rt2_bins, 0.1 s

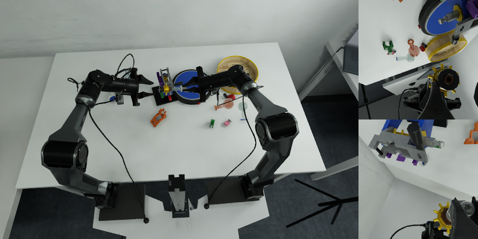R 372 -53 213, 20 82 -53, -93 -2 -38, 14. L 355 93 247, 28 -74 -62, 92 3 38, 39. Camera -144 -4 924, 46 -1 -89, -6 -100 -1

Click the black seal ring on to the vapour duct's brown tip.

0 135 130 129 126 125 132 255 129 129 129 130 123 124 154
